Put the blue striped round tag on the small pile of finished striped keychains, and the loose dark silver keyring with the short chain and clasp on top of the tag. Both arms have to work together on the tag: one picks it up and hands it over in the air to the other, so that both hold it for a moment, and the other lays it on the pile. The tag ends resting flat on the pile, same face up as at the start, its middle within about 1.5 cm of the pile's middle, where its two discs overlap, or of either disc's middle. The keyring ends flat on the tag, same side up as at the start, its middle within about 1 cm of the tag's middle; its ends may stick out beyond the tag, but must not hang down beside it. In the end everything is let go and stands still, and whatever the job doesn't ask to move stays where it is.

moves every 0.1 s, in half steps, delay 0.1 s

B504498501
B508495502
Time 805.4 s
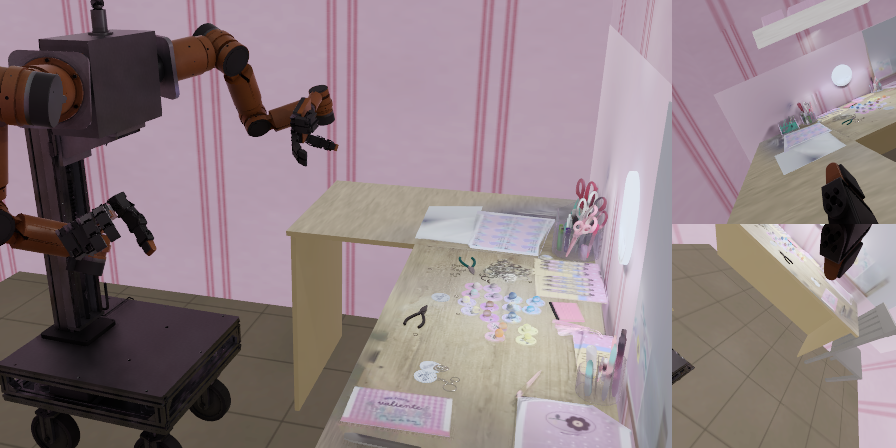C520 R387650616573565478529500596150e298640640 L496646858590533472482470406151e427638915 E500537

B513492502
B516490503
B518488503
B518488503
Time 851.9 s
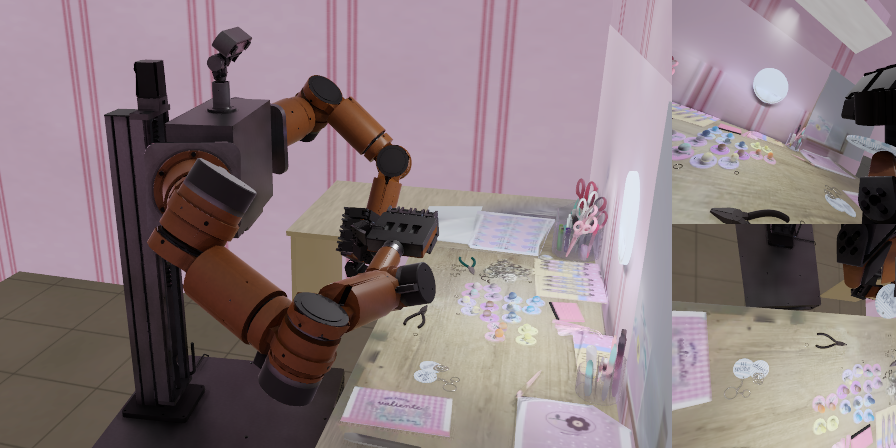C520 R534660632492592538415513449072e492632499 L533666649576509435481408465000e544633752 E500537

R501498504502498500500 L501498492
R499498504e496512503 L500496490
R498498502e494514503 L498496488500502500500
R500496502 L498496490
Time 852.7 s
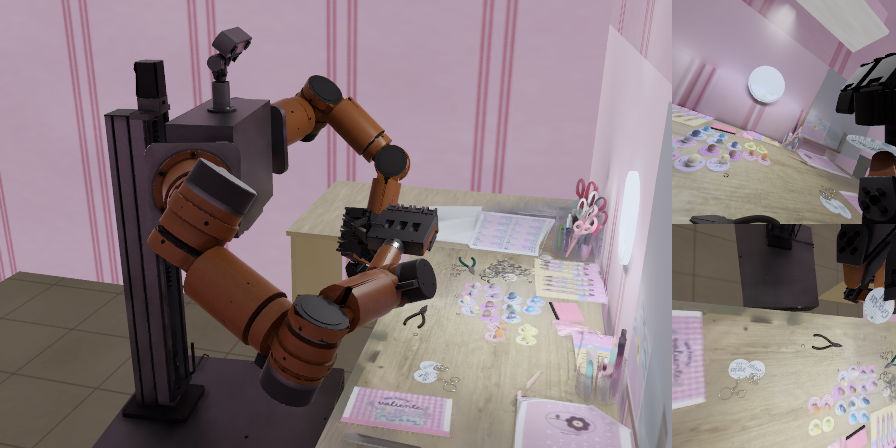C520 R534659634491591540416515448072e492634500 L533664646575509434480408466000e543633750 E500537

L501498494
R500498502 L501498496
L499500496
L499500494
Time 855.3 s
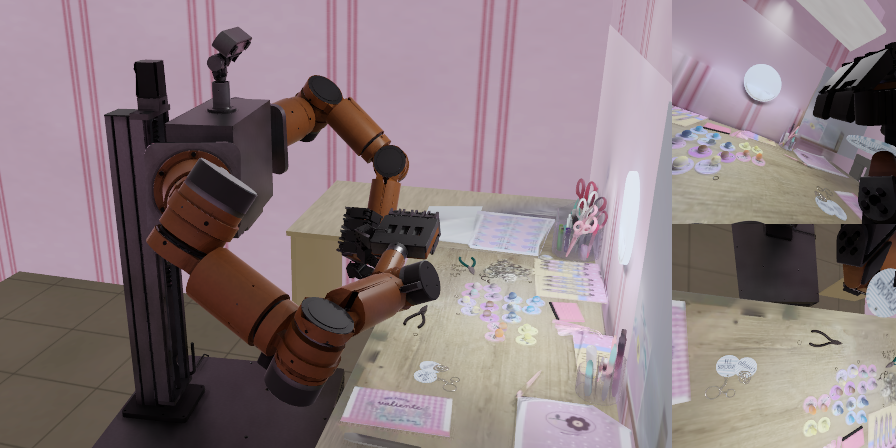C520 R537664638494592538417517447072e494638505 L533663642574509433480408466000e541633748 E500537

R501508506
R499508506
R497508505
R499508504
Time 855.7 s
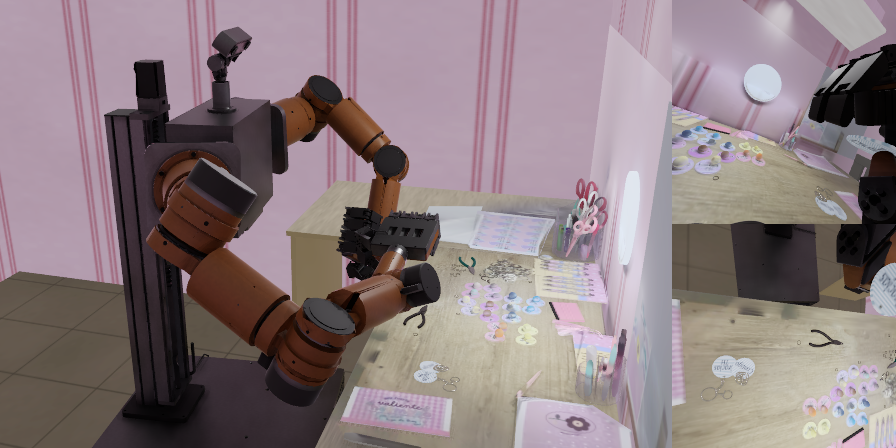C520 R537665640494592538417517447072e495639506 L533663642574509433480408466000e541633748 E500537

R499508504
R499506504
R499504504
R499502504
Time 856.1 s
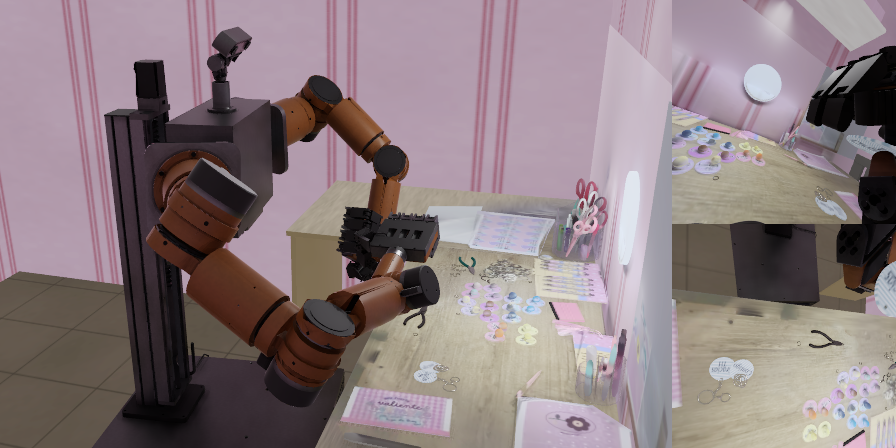C520 R537666641494592538417517447072e494640507 L533663642574509433480408466000e542633748 E500537

R498502502
R496502503
R497502505
R497500505
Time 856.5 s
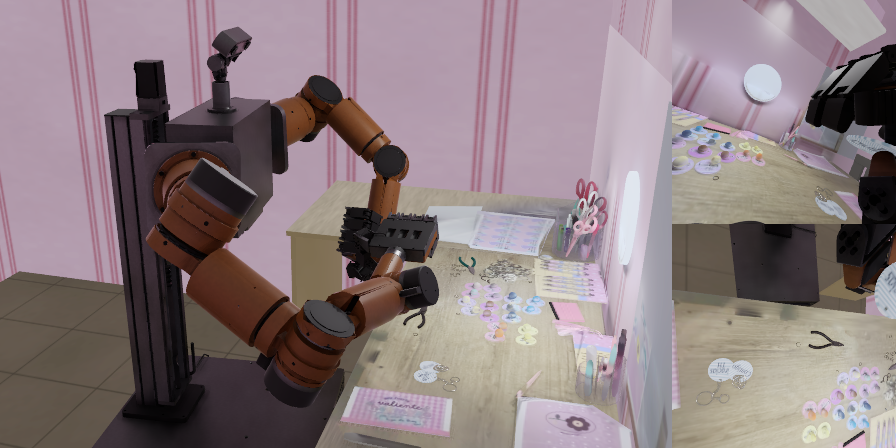C520 R536667641494592538417517447072e494640507 L533663642574509433480408466000e541633748 E500537

R497500505
R497500505
hold
R500500502500500498488
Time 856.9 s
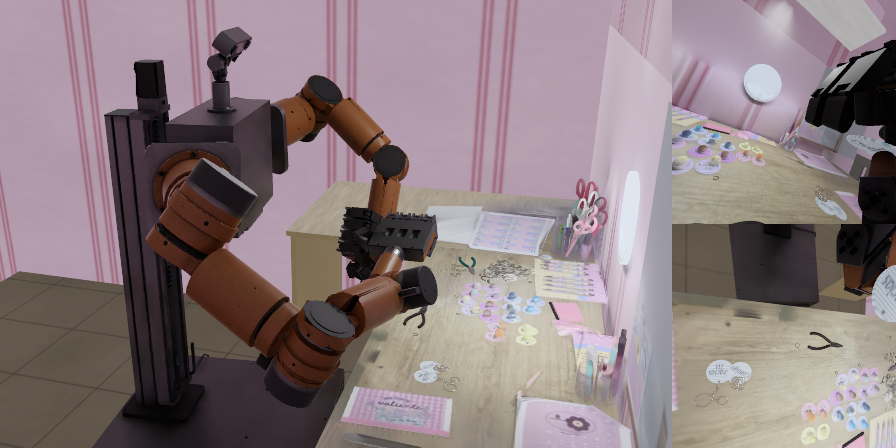C520 R536667642494592538417517447072e494641508 L533663642574509433480408466000e542633748 E500537

R502500502500500498488
R502500502500500500493
R500500502500500500493
R500502502500500500492
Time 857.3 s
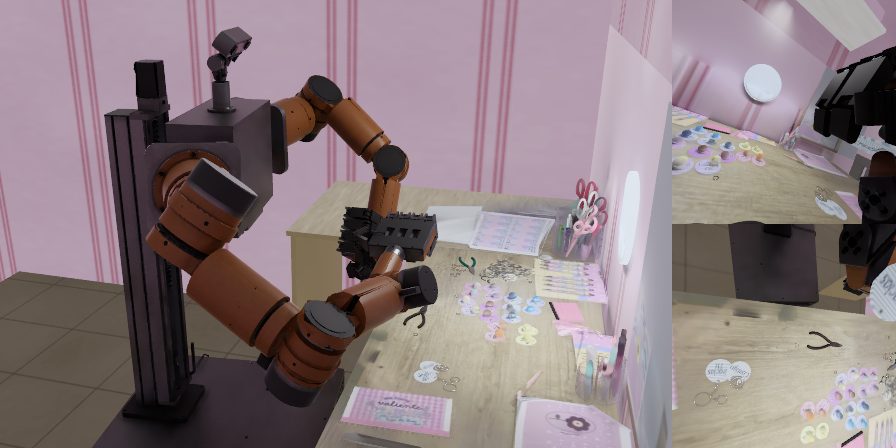C520 R536667642494592538417517447053e495641508 L533663642574509433480408466000e541633748 E500537

R502502502500500500494
R500500502500500500492
R500500502500500498494
hold
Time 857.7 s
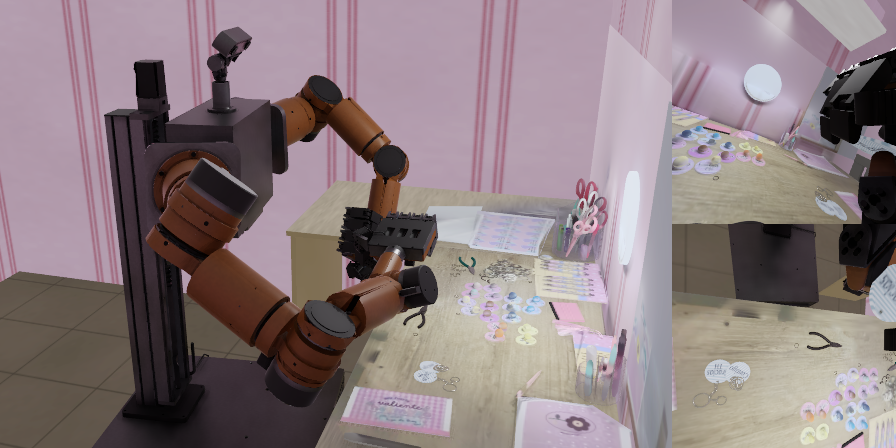C520 R536667643494592538417517447040e495641509 L533663642574509433480408466000e541633748 E500537

hold
hold
hold
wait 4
R500500498500500500530
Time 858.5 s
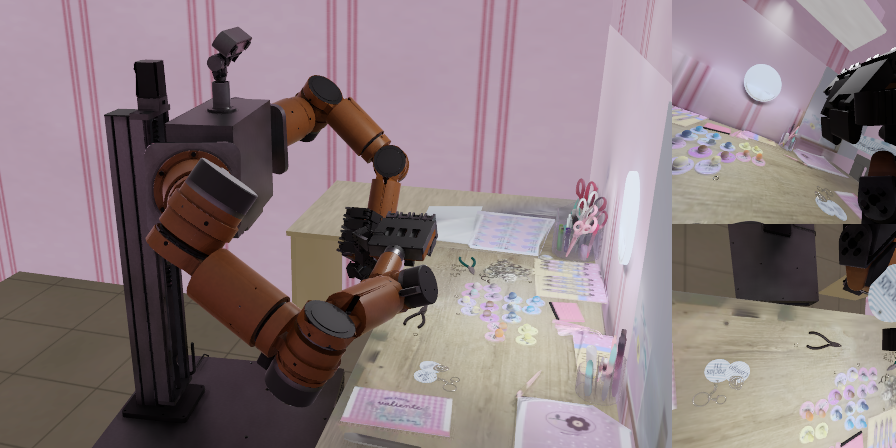C520 R536667643495592538417517447039e495641509 L533663642574509433480408466000e541633748 E500537

R499500496500500500530
R499500496500500500510
hold
hold
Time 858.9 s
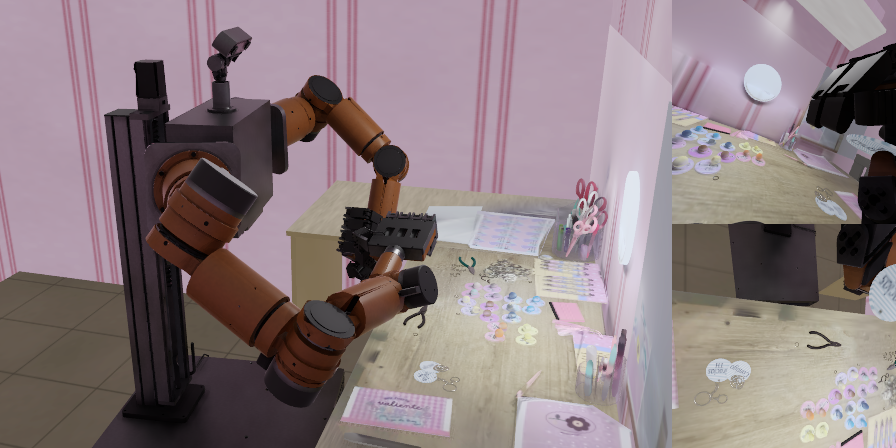C520 R536666642495592538417517447069e495641508 L533663642574509433480408466000e541633748 E500537

R500502500
R498504502
R498506502
R500506502
R502504502500500500492
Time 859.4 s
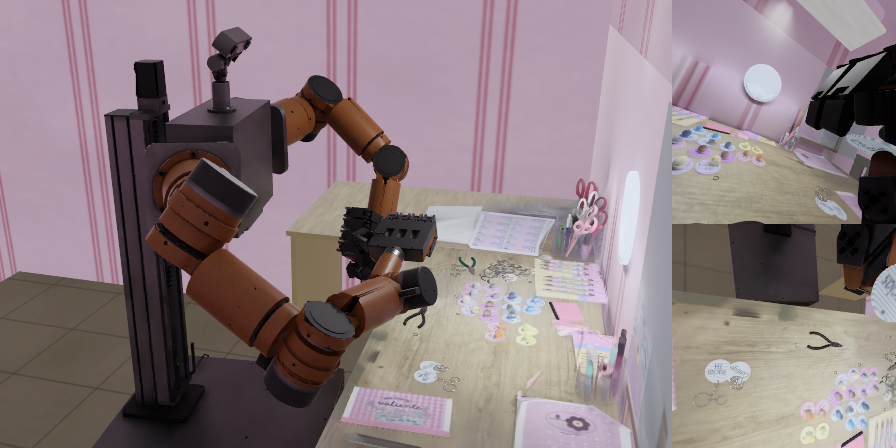C520 R536667642495592538417517447069e494641508 L533663642574509433480408466000e541633748 E500537

R502500502500500500492
R500500502500500500493
R500500502500500500493
R500500502500500500492
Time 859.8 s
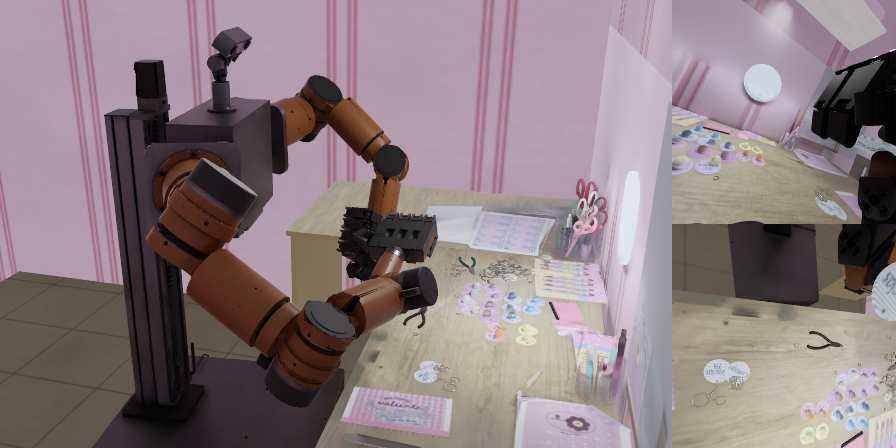C520 R536667643495592538417517447053e495641509 L533663642574509433480408466000e541633748 E500537

R502500502500500500494
R500500502500500500492
R500500502500500500494
hold
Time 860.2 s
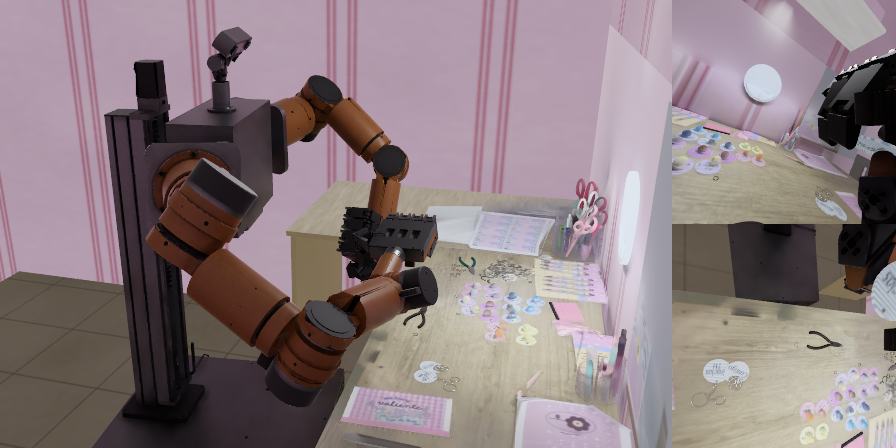C520 R536667643495592538417517447040e495641509 L533663642574508433480408466000e541633748 E500537

hold
hold
hold
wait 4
L500500500500502502514
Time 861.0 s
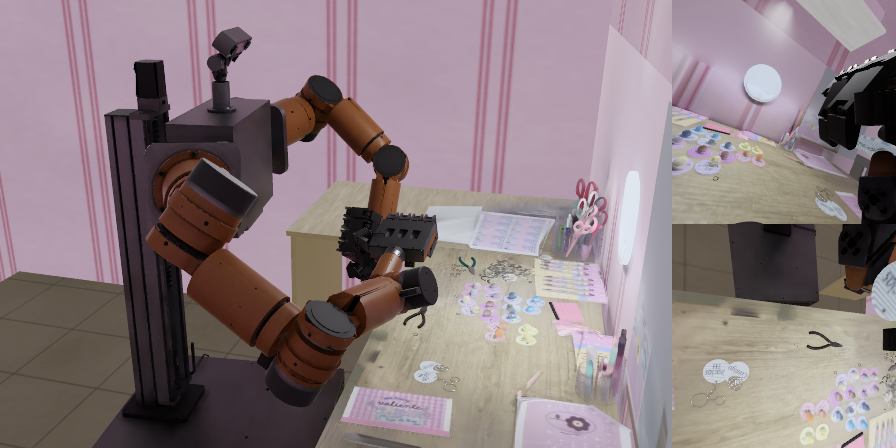C520 R536667643495592538417517447039e495641509 L533663642574508433480408466000e542633748 E500537

L498500500500502502506
hold
L498500502
L496498503500500500508
